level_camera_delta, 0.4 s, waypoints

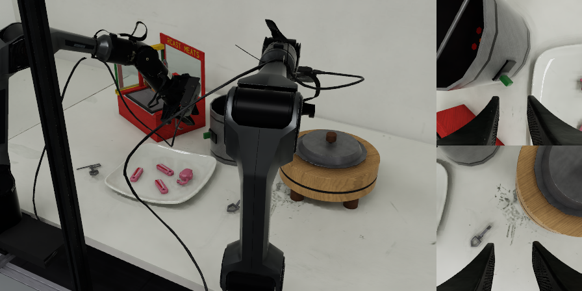R 122 499 936, 5 91 42, 99 0 -14, 34. L -66 569 1140, 48 83 29, -32 47 -82, 25. Camera 711, 0 50 87, 100 0 0

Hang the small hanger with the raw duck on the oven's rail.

R500500500500500500501 L519510466519532517501
